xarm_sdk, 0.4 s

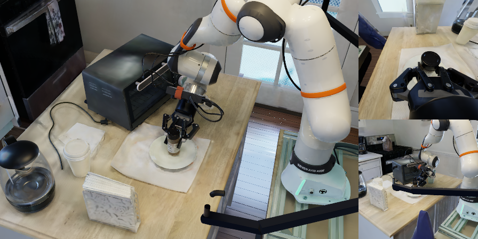R 458 14 61, 13 82 -56, 99 -15 0, 46. Camera 153 940 1038, 22 -72 -66, -96 -30 1
arm.set_servo_cartesian([457.9, 14.5, 60.6, 179.9, -55.7, 81.2])
arm.set_gripper_position(443)

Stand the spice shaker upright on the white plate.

arm.set_servo_cartesian([457.5, 12.8, 56.7, 179.9, -54.9, 81.3])
arm.set_gripper_position(717)
